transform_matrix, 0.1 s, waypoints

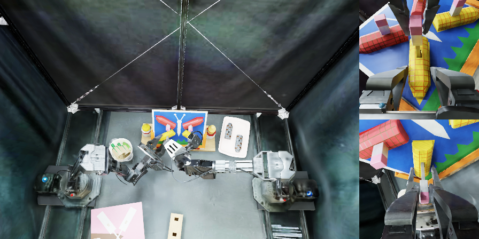R 171 48 173, 68 37 -63, -36 -58 -73, 12. L 214 75 129, 78 -61 13, -33 -58 -74, 32. Camera -217 18 1244, 43 -2 -90, 2 -100 3
right matrix: 0.637 -0.361 0.681 0.171 -0.725 -0.580 0.371 0.048 0.261 -0.730 -0.631 0.173; gripper: 0.012
left matrix: -0.526 -0.329 0.784 0.214 -0.541 -0.583 -0.607 0.075 0.657 -0.743 0.128 0.129; gripper: 0.032

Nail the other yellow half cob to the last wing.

right matrix: 0.630 -0.368 0.684 0.185 -0.731 -0.579 0.361 0.049 0.264 -0.727 -0.634 0.163; gripper: 0.000
left matrix: -0.523 -0.335 0.784 0.214 -0.544 -0.577 -0.609 0.075 0.657 -0.745 0.119 0.126; gripper: 0.000
